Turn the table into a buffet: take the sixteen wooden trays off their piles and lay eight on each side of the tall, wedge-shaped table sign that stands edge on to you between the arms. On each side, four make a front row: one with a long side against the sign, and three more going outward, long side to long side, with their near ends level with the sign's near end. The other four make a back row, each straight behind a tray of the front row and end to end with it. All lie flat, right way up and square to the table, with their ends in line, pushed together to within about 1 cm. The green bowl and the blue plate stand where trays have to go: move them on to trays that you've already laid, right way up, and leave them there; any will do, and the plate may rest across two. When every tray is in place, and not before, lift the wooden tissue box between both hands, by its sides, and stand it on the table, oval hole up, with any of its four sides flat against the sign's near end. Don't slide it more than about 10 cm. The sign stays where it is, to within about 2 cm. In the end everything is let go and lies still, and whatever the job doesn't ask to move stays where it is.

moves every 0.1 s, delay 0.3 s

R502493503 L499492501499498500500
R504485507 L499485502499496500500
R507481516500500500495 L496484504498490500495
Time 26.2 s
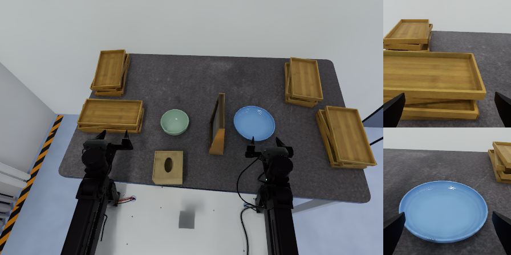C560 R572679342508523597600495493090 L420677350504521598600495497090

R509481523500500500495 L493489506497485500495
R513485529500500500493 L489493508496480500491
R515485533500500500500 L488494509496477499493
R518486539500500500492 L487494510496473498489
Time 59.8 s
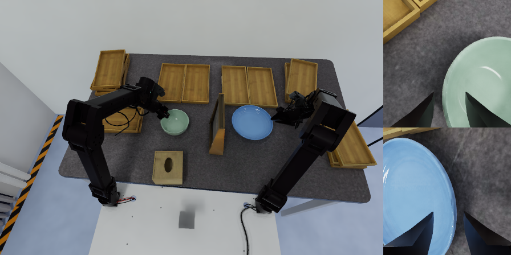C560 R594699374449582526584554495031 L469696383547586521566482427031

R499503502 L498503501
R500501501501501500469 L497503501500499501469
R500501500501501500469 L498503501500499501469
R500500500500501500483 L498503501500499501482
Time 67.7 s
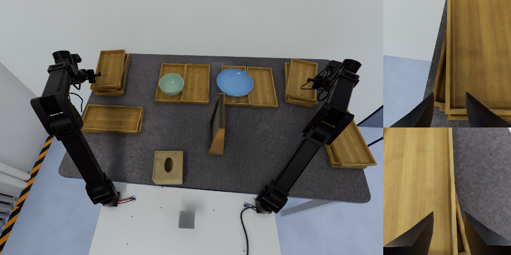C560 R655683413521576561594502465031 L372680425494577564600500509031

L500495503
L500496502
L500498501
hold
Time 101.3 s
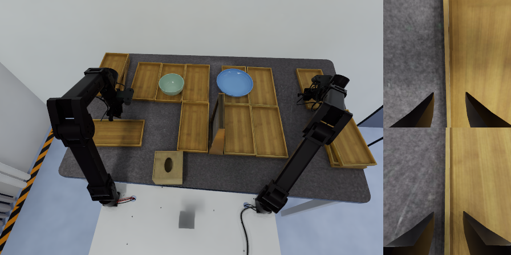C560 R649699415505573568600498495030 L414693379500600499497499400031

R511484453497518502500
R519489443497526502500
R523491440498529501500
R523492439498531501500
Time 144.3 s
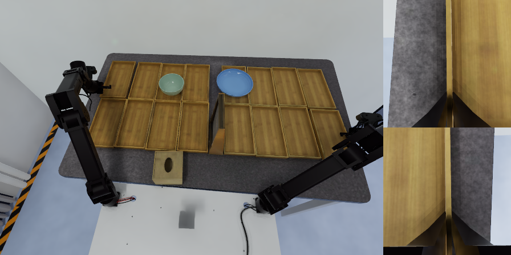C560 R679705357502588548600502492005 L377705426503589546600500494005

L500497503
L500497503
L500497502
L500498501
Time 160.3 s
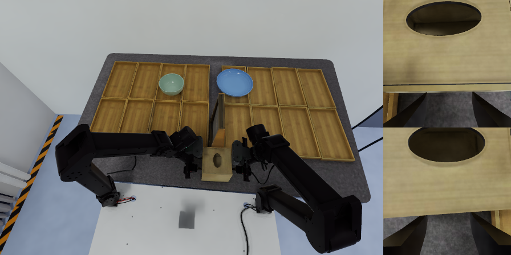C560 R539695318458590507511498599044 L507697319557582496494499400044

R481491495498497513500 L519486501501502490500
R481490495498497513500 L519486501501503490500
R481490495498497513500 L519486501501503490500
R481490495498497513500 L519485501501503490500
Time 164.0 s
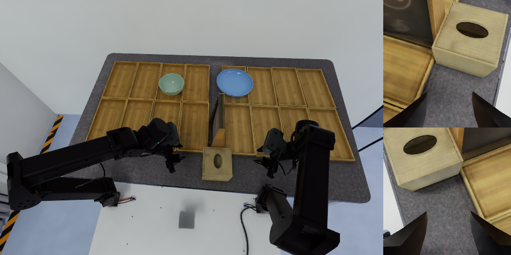C560 R557671317452585522542500591044 L490671322562577518527501404044

hold
hold
hold
hold
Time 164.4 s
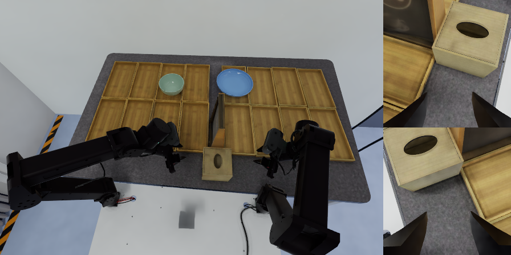C560 R557671317452585522542500591044 L490671322562577518527501404044

hold
hold
hold
hold
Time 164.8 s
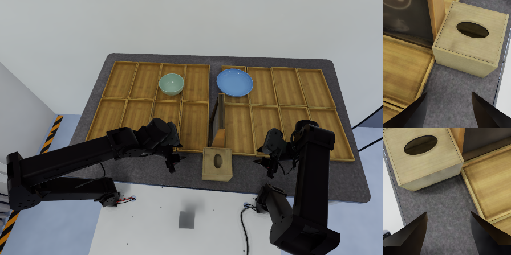C560 R557671317452585522542500591044 L490671322562577518527501404044

hold
hold
hold
hold
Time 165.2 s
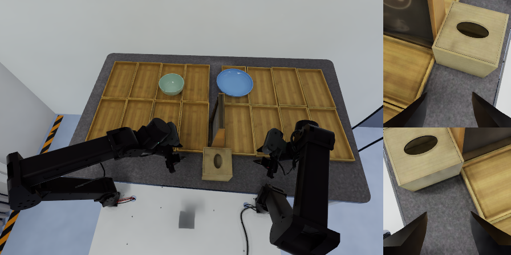C560 R557671317452585522542500591044 L490671322562577518527501404044

done
